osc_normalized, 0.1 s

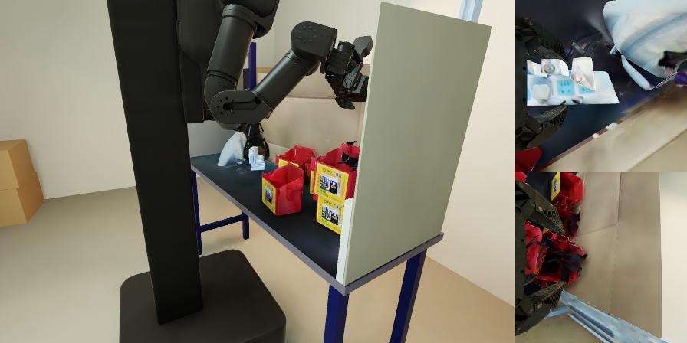R 381 -319 385, 78 25 -57, 31 -95 0, 95. L 292 356 44, 11 17 -98, 92 -40 3, 83. Camera -312 -961 489, 40 86 -32, 91 -42 0

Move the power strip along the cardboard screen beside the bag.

[0.000, 0.000, 0.000, 0.000, 0.000, 0.000, -1.00, 0.070, 0.024, -0.008, 0.000, 0.010, 0.112, -0.44]
